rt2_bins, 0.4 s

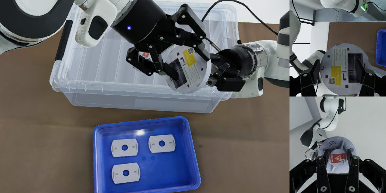R 322 -59 454, -54 72 44, -76 -64 12, 44. L 305 -47 500, -17 -73 -67, -15 69 -71, 69. Camera 1 13 910, 50 4 -87, 7 -100 -1

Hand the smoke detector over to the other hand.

0 128 128 128 128 128 128 239 128 127 128 128 129 129 176
